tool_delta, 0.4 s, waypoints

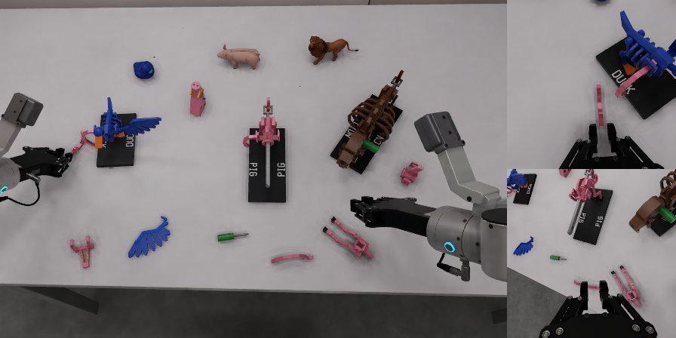R 155 643 230, -50 73 46, 86 38 34, 15. L -386 819 398, 30 75 59, 89 0 -46, 14. Camera 848, -1 91 41, 100 1 0

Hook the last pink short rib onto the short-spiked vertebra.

R500500500500500500499 L501499522500500500499
